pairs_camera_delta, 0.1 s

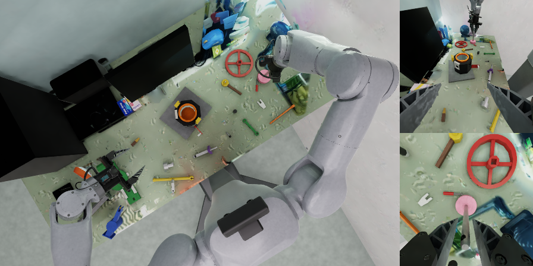R 298 -264 1061, 0 4 100, 1 -100 4, 25. L -233 95 901, 61 -52 60, 67 74 -3, 81. Camera 1154, 0 -4 -100

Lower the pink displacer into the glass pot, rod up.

R: position x=-1 y=-1 z=-16 rotation rx=-0.4 ry=+0.3 rz=-0.4 grip=-1 | L: position x=+0 y=+0 z=+0 grip=+1
